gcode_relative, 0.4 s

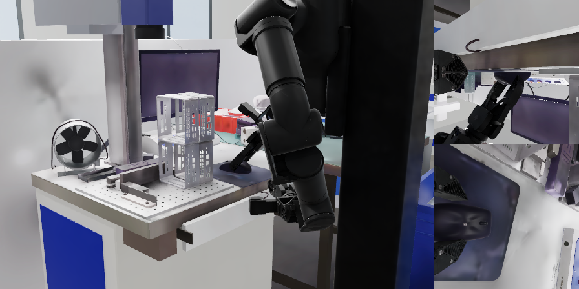R 323 -61 16, 63 15 -76, 24 -97 1, 58. L 140 -17 -3, 81 -58 0, 0 0 100, 0. Camera -657 1115 456, 66 -72 -23, -74 -67 0

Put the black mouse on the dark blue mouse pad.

T1 G91 G1 X1.1 Y0.1 Z0.5 A0.3 B0.2 C0.1 S82.8
T2 G91 G1 X0.0 Y0.0 Z0.0 A0.0 B0.0 C0.0 S20.0
